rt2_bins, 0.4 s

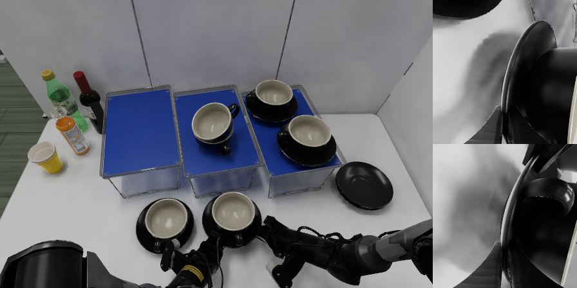R 246 -90 58, 46 67 -58, 34 48 81, 4. L 219 5 56, 71 -40 -58, 51 -27 82, 5. Camera 1 8 732, 61 0 -79, 0 -100 0

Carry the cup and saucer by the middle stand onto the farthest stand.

0 118 139 160 130 127 123 255 119 140 160 127 127 126 255
